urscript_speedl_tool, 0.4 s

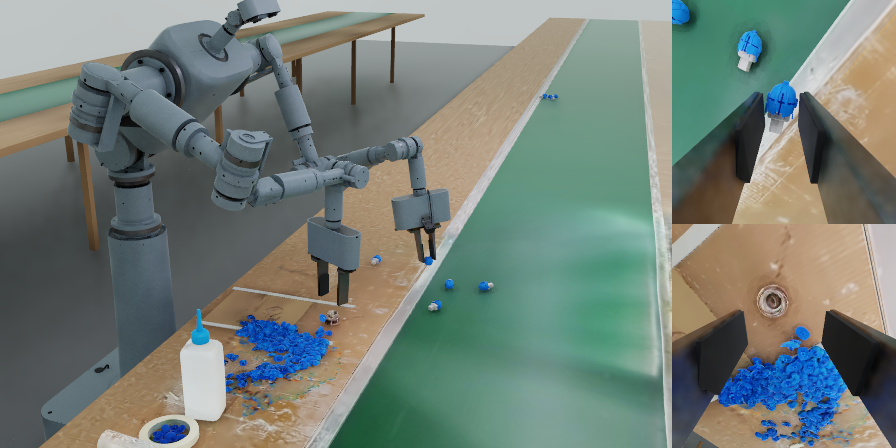R -7 779 1644, -1 100 0, 66 0 -75, 61. L 249 792 1918, 14 98 -10, -95 11 -29, 26. Camera 865, 0 34 94, 100 0 0

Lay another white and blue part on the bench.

speedl(in_tool([0.000, 0.000, 0.000, 0.00, 0.00, 0.00]), a=5) # right
rq_move(76) # right
speedl(in_tool([-0.047, 0.092, 0.023, 0.06, -0.05, -0.15]), a=5) # left
rq_move(210) # left
